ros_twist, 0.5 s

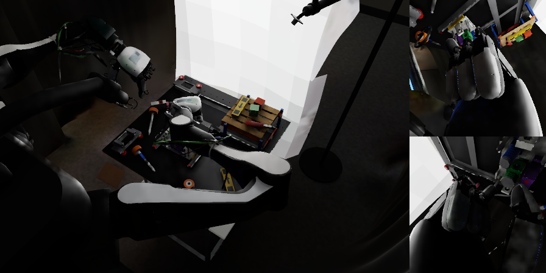R 388 -3 101, -9 44 -89, -92 -39 -10, 27, tips 36 97 70, 38 45 75, 23 74 6, 39 72 -7, 54 70 -19. L 408 235 150, -62 -9 -78, 30 -94 -13, 75, tips 32 -124 77, 34 -24 81, 19 -74 13, 34 -73 -1, 49 -73 -14. Camera -164 -429 899, 55 34 -77, 53 -85 0

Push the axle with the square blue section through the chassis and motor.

right_twist: {linear: {x: -0.028, y: 0.041, z: 0.006}, angular: {x: -0.07, y: -0.21, z: 0.67}}
right_gripper: {position: 0.040}
right_thumb: {thumb_x: 0.000, thumb_y: 0.005, thumb_z: 0.001}
right_index: {index_x: 0.000, index_y: -0.007, index_z: 0.002}
right_middle: {middle_x: 0.000, middle_y: 0.000, middle_z: 0.000}
right_ring: {ring_x: 0.000, ring_y: 0.000, ring_z: 0.000}
right_little: {little_x: 0.000, little_y: 0.000, little_z: 0.000}
left_twist: {linear: {x: 0.015, y: 0.021, z: 0.006}, angular: {x: 0.03, y: -0.05, z: 0.08}}
left_gripper: {position: 0.081}
left_thumb: {thumb_x: 0.000, thumb_y: 0.000, thumb_z: 0.000}
left_index: {index_x: 0.000, index_y: 0.000, index_z: 0.000}
left_middle: {middle_x: 0.000, middle_y: 0.000, middle_z: 0.000}
left_ring: {ring_x: 0.000, ring_y: 0.000, ring_z: 0.000}
left_little: {little_x: 0.000, little_y: 0.000, little_z: 0.000}
